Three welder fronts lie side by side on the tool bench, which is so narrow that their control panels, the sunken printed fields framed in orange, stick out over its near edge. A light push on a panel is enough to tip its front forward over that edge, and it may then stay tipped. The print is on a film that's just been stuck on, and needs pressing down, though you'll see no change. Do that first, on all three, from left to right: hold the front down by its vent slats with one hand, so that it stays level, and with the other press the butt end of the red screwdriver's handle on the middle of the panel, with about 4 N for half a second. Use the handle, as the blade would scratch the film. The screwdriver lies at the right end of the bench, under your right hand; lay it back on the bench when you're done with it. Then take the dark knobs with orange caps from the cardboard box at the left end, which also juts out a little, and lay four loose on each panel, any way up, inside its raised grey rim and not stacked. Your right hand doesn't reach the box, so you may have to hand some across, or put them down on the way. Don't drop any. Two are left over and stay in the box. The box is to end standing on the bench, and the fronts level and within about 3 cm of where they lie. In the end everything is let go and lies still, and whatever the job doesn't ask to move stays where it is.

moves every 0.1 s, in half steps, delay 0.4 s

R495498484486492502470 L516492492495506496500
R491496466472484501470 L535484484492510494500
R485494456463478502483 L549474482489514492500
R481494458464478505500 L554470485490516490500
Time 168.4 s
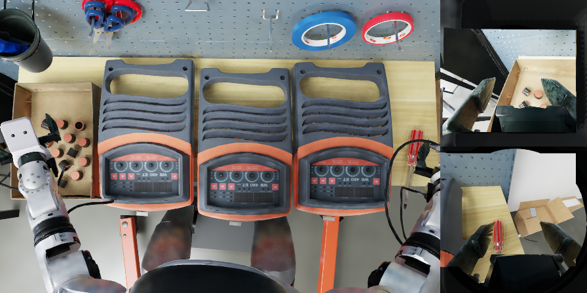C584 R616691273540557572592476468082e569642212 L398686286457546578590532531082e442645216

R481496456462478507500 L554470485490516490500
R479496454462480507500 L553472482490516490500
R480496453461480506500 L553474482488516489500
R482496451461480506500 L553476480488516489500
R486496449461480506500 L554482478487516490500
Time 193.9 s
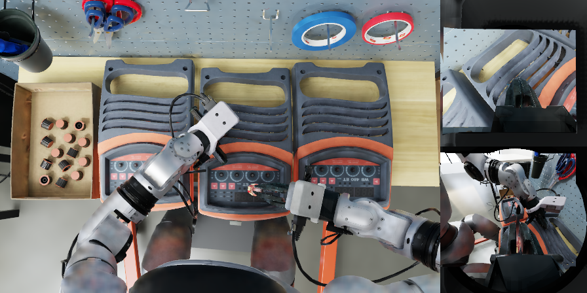C584 R514660249408534520522500598005e583611226 L505694286553572544564500423000e454647233

R494490498 L498516486492502507500
R496490499 L496518485492502507500
R497490498 L496518485492502507500
R495490496 L498516486492502507500
R497490498 L496516485492502507500
R495490496 L496518485492502507500
R497492498 L496516485492502507500
R494492498 L496516485492502507500
R496492499 L496516485492502507500
R496492499 L496516485492502507500
R497492498 L496518485492502507500
R497492498 L496518485492502507500
R497492498 L496516485492502507500
R497492498 L498516486492502507500
R497492498 L498516486492502507500
R497494498 L496518485492502507500
R497496498 L496516485492502507500
L496516485492502507500
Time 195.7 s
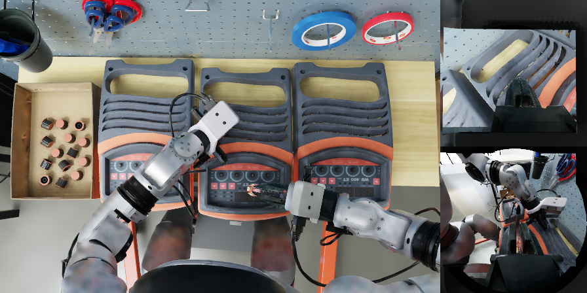C584 R514659249408533520521500598005e583611226 L505694286553572544564500423000e454647233

L496516485492502507500
R498502499 L496516485492502507500
R498504499 L496518485492502507500
R500508500 L496518485492502507500
R502510501 L496516485492502507500
R500512503 L498516486492502507500
R499512502 L498516486492502507500
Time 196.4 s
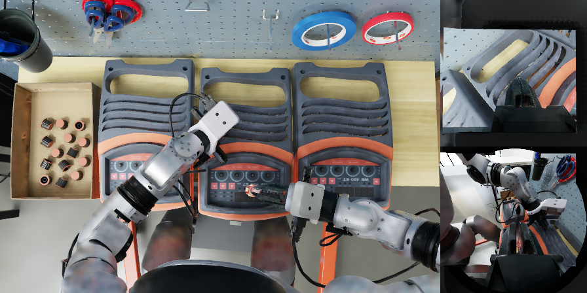C584 R513659249407532519521501598005e583611226 L505694286553572544564500423000e454647233

R502512501 L496516485492502507500
R502510501 L496516485492502507500
R500510503 L496516485492502507500
R500510503 L496518485492502507500
R500500500 L496518485492502507500
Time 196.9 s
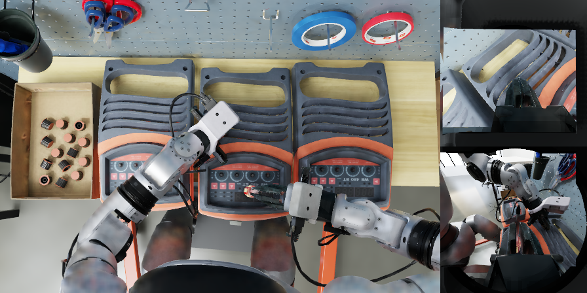C584 R513661248407532519520501598005e583613227 L505694286553572544564500423000e455647233

R500500500500500500495 L496516485492502507500
L496516485492502507500
L498516486492502507500
R500504503 L496518485492502507500
R500508503 L496516485492502507500
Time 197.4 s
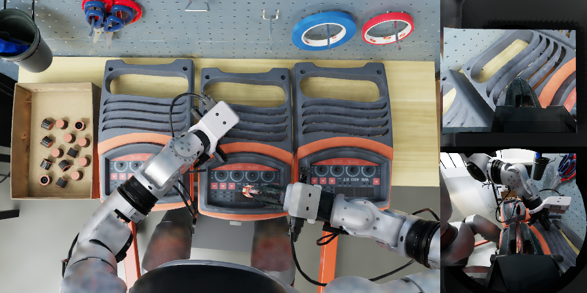C584 R513662248407531519520501598005e582614227 L505694286553572544564500423000e455647233

R502508501 L496516485492502507500
R502506501 L496516485492502507500
R503506500 L496516485492502507500
R503506500 L496516485492502507500
R503506500 L496518485492502507500
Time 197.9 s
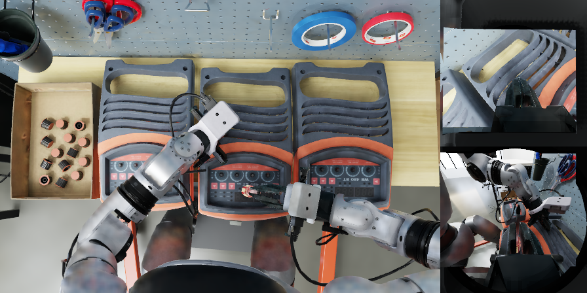C584 R512662249406529519520501598005e582614227 L505694286553572544564500423000e455647233

R503506500 L496518485492502507500
R503506500 L496518485492502507500
R503506500 L498516486492502507500
R503506500 L496516485492502507500
R503506500 L496516485492502507500
R503506500 L496516485492502507500
R503506500 L496516485492502507500
R503506500 L496516485492502507500
R502506501 L496518485492502507500
R502504501 L496518485492502507500
R502504501 L496518485492502507500
R502502501 L496516485492502507500
L496516485492502507500
L498516486492502507500
L496516485492502507500
L496516485492502507500
L498516486492502507500
L496518485492502507500
L496516485492502507500
L496516485492502507500
L496516485492502507500
L496518485492502507500
L496518485492502507500
L496516485492502507500
L496516485492502507500
L496516485492502507500
R503480500 L496516485492502507500
R503460500 L496516485492502507500
R500440500 L497494490492502507500
R491424498502498511495 L499470494492502507500
R514430501502506511495 L516460495497510508500
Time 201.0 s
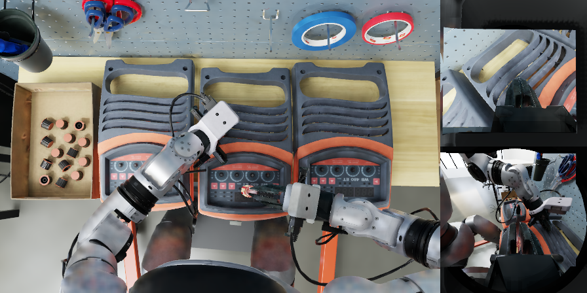C584 R513662248407531519520501598005e583612226 L505694286553572544564500423000e454647234

R542444501503514510495 L539452504505518504500
R559458504503518510495 L566462509516528502500
R562468507504518511495 L580480500516536505500
R547478508504514511495 L566490499515530504500
R551480508506514509495 L563492500514530505500
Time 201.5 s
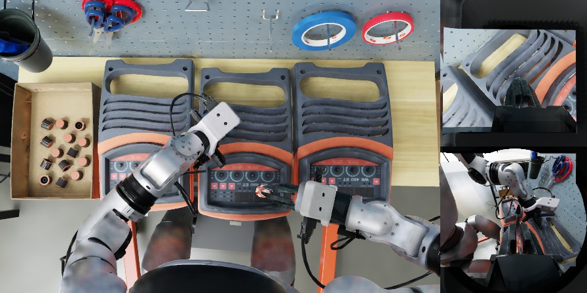C584 R520653249411537525527501596005e584603221 L505690284550577540561501421000e455646236

R561484508505516506495 L573490500516532505500
R554486508504516505495 L563488502515528504500
R556484509505516506495 L562492501516530505500
R563486510505518504495 L569492502516534505500
R557488510505516504495 L565490504515530504500
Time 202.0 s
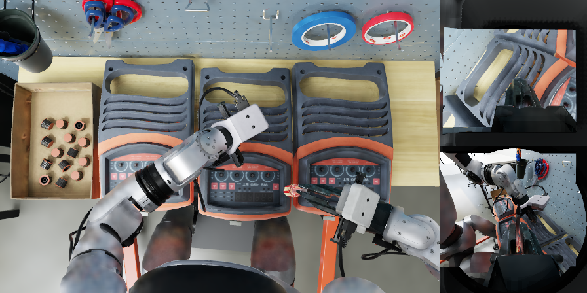C584 R535651250414537536540502592005e583596216 L519689284556576534542510410000e461644242

R560486510506518502495 L563492502515530506500
R567488510506520502495 L570490500516532505500
R558488509506516502495 L562488501515528504500
R560492510507518500495 L554494501516528505500
R558496509506518502495 L553496502516530505500
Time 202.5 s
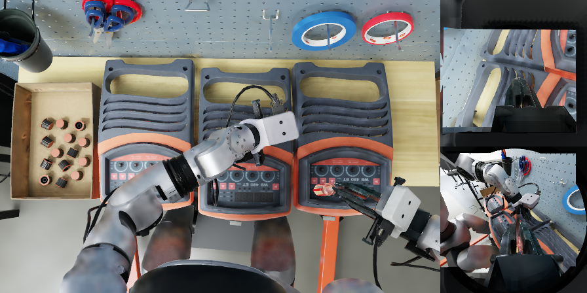C584 R546651251419537546550503586005e583594215 L530689283559575528523517404000e469642246

R560500507506518499495 L554494501516530505500
R542508507506512499495 L536508499512520504500
R526516505506504499495 L522516497509514504500
R515518504506500499495 L515516496508510503500
R510514503507500498495 L507512500507508500500
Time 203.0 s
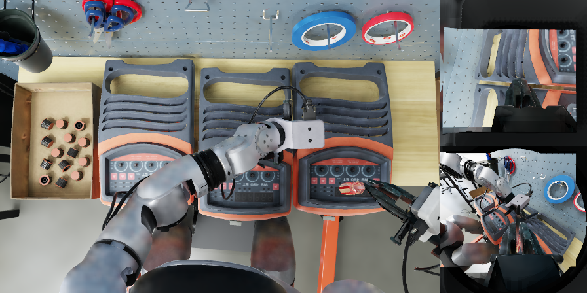C584 R561652253427538558563504577005e583596215 L543689282562575521501527404000e481637248

R507512500507500498495 L504508501506506499500
R503510500506498499495 L501508498504504501500
R502508501506498499495 L497512498
R502508501 L494516495502502504500
R502508501 L490522493500502507500
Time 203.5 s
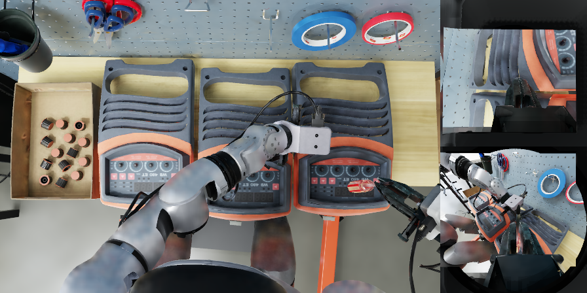C584 R564656253429537559565504576005e584601216 L546693281564574520496530405000e488634246

R502504501506500499495 L490520493500502507500
R502498501507500498495 L488520493497502510500
R502494501507500498495 L488520493497502510500
R498494499506498499495 L488520493496502512500
R497494498 L488518493496502512500
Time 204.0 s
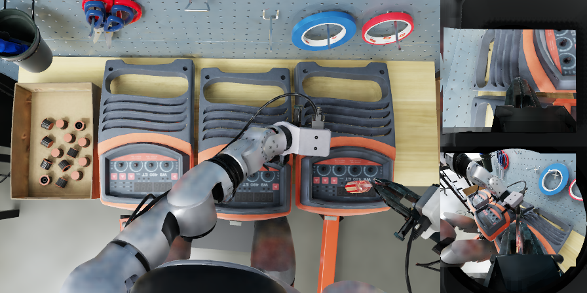C584 R564660253428537559565504576005e584604217 L547693281567571522496533406000e491633245

R497494498 L488520493496502512500
R497494498 L488520493496502512500
R497494498 L488520493496502512500
R497494498506496499495 L488518493496502512500
R498494499506496499495 L488520493496502512500
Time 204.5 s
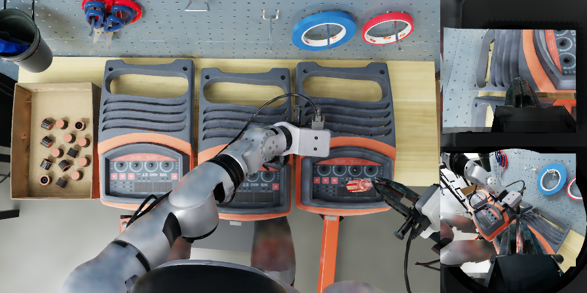C584 R565660254430537560566503575005e584605217 L547693281567570522496534406000e491633245

R500496497 L488518493496502512500
R498496499 L488520493496502512500
R498496499 L488520493496502512500
R498496499 L488520493496502512500
R500496500 L488520493496502512500
R498496499 L488520493496502512500
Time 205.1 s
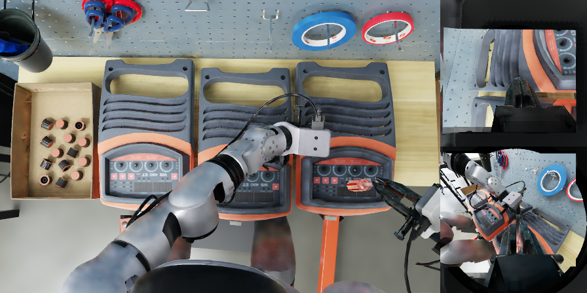C584 R564659254429537560565502576005e584605217 L547693281567570522496534406000e491633245

R498496499 L488520493496502512500
R500496500 L489518492496502512500
R498496499 L488518493496502512500
R498496499 L488520493496502512500
R500496500 L488518493496502512500
R498496499 L488520493496500512500
R500496500 L488520493496502512500
R499496502 L488518493496502512500
R499496502 L489518492496502512500
R499496502 L488520493496500512500
R499498502 L487518490496502512500
R500502500 L487516490496502512500
R500506500 L487518490496502512500
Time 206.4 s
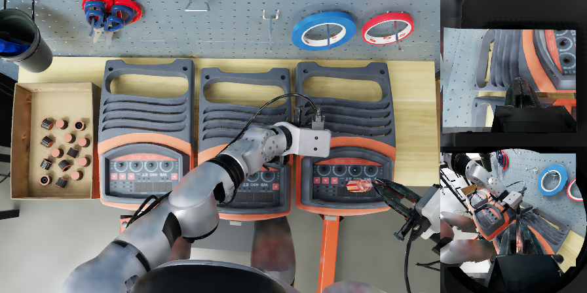C584 R564659253429537560565502576005e585605217 L547693281567571522496534406000e491633245

R500506500 L487518490496502512500
R500506503 L487516490496502512500
R500506503 L487516490496502512500
R502506501 L487518490496502512500
R502506501 L487518490496502512500
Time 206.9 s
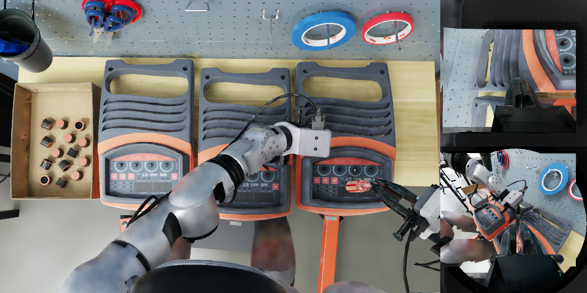C584 R564661253429537559565502576005e585606217 L547693281567571523496534406000e491633245

R500500500500500500495 L487516490496502512500
L487516490496500512500
L487516490496500512500
L487518490496502512500
R500502497 L487518490497502510500
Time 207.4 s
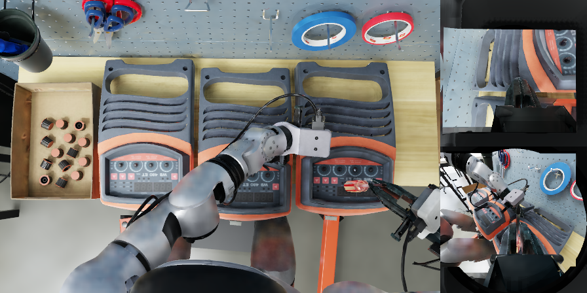C584 R564662253428536559564501577005e585608217 L547693281567571523496534406000e491633245

L487516490497502510500
L487516490496502512500
L487518490496500512500
L486518492494500511500
L486518492496500512500
L487518490496502512500
L487518490496502512500
L487516490497502510500
L487516490497502510500
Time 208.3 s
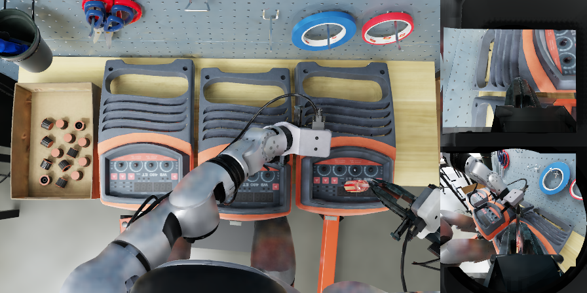C584 R564662253428536560564501576005e584606217 L547693281567571523496534406000e491633245

L487516490497502510500
L486518492496500512500
L486518492494500511500
L486518492494500511500
L487518490496500512500
L487518490496502512500
R500476500 L486518492496502512500
R500452500 L487516490497502510500
R507438500502496501495 L487516490497502510500
R513440502505496504495 L487516490497502510500
R519462504509488492495 L486502492496500512500
R516478505511478478495 L483488492496500512500
R516492502511468468495 L490470490497502510500
R516496499511466466495 L498458493501504506500
R520500500508466466495 L505446496501506498500
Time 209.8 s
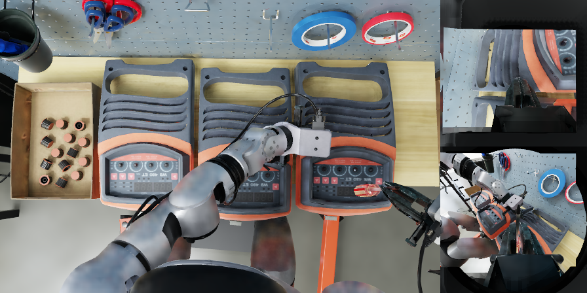C584 R567653252428539558563502578005e584599216 L547693281567571522496533406000e489634246

R523500500509466464495 L505442496502506497500
R526502499509466464495 L488452496501496496540
R526506499511466466495 L478458496498486493540
R528506503512466467495 L466464499496478492529
R527506500512466467495 L460466503497476490509
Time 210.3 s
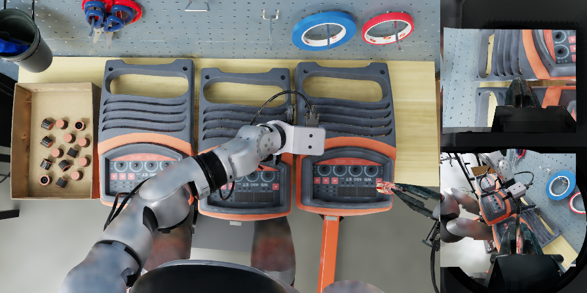C584 R571654251427554542541486590005e584598216 L541689281561577521494530405000e478639247

R529506502511466466495 L454470505497476490500
R529506502511466466495 L454470505498476489500
R529508502511464466495 L452468507498474489500
R530508500511464466495 L452470507498474489500
R530508500510466467495 L451470508497474490500
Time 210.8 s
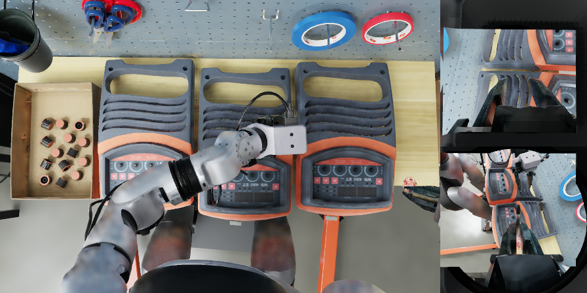C584 R578658249434570527513475596005e584600217 L529686280558577527511525404040e467642245

R532508501510466467495 L447472510499474492500
R529508502510466467495 L447472510499474492500
R529510502511466466495 L446474509500474490500
R530510500509466464495 L446474509500474490500
R530510503509464464495 L444474511499474492500
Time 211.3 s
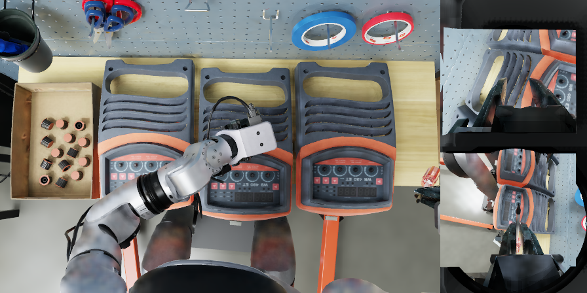C584 R584661248446583516485471595005e584601219 L517685279555576534530520407040e458645239

R530512503510464467495 L445474514499474492500
R531514506510464467495 L443476512497474490500
R536518505512464467495 L442478511499474492500
R542524504514464468495 L440478510499474492500
R543528502513462470495 L440478510499474492500
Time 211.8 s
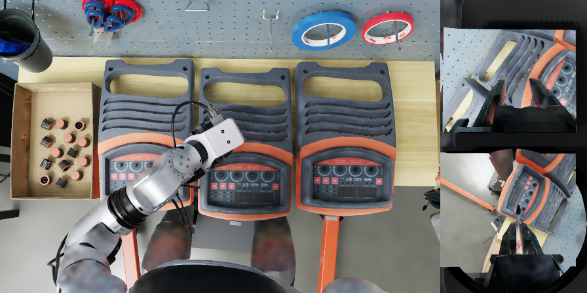C584 R591665246467594509452475584005e584599219 L501683279550576542551514415040e449646230

R544530505513462470495 L439478512499472492500
R540532507514460471495 L439478512499472492500
R541534506514462471495 L439480512498472493500
R542534504513462470495 L437482510498474493500
R542534507513462470495 L436482509498474493500
